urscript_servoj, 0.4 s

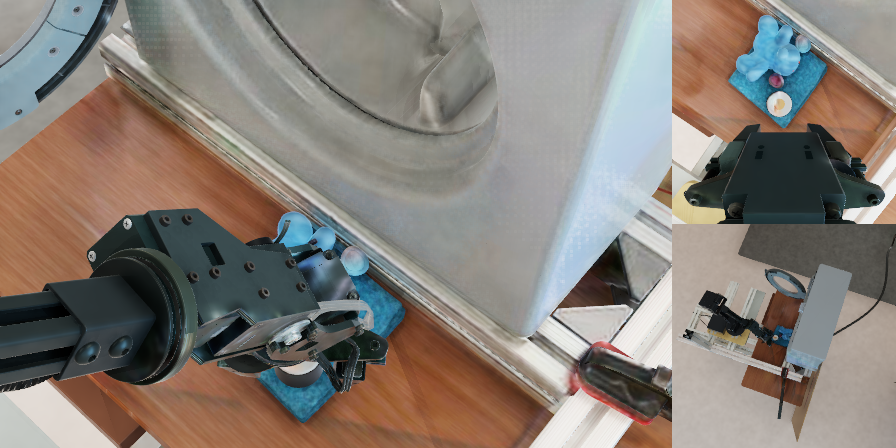R joints -6 -18 62 19 36 -56, 182 11 90, 22 15 -97, 59 -81 1, 42. Camera 23 -163 616, 39 35 -85, 67 -74 0
servoj([-0.1055, -0.3224, 1.0838, 0.3264, 0.6343, -0.9841])
rq_move(30)

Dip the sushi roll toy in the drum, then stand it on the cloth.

servoj([-0.1608, -0.3971, 1.0934, 0.3116, 0.7132, -1.0116])
rq_move(26)
